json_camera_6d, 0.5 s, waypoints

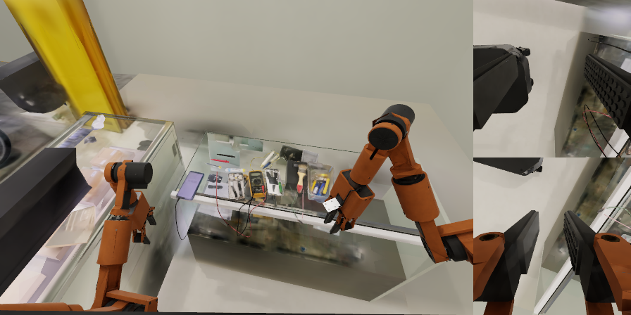R 270 192 640, 0 71 71, -24 -69 69, 24. L -303 264 788, 0 70 71, 4 -71 70, 61. Base. Camera 933, 0 -70 -71
{"right": {"position": [0.270, 0.192, 0.640], "rotation": [-0.971, 0.171, -0.169, -0.240, -0.686, 0.686], "gripper": 0.024}, "left": {"position": [-0.303, 0.264, 0.788], "rotation": [-0.999, -0.028, 0.034, 0.044, -0.714, 0.699], "gripper": 0.061}, "base": [0.000, 0.000, 0.000]}

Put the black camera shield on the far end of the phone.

{"right": {"position": [0.270, 0.192, 0.640], "rotation": [-0.971, 0.169, -0.171, -0.240, -0.687, 0.685], "gripper": 0.026}, "left": {"position": [-0.303, 0.264, 0.788], "rotation": [-0.999, -0.031, 0.038, 0.049, -0.714, 0.698], "gripper": 0.063}, "base": [0.025, -0.004, -0.019]}
